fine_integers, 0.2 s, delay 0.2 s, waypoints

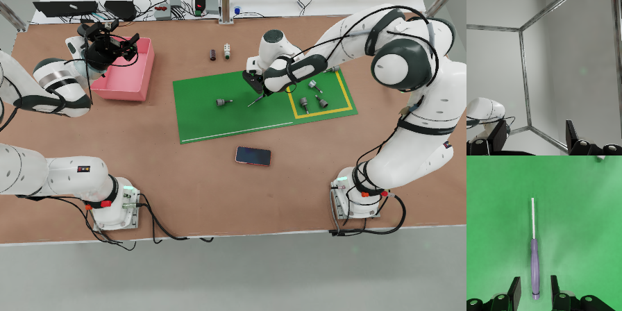R 467 -156 44, 1 -1 -100, 81 59 0, 34. L 406 313 487, 14 -83 54, -9 53 84, 64. Camera -174 26 1018, 31 -2 -95, -4 -100 1
46722,-15603,4383,14188,27903,-112,3441,40592,31326,48719,9953,787,1523,6419

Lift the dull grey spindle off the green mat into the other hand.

46446,-15592,9402,21222,23136,51,3397,40594,31346,48722,9981,816,1473,6407
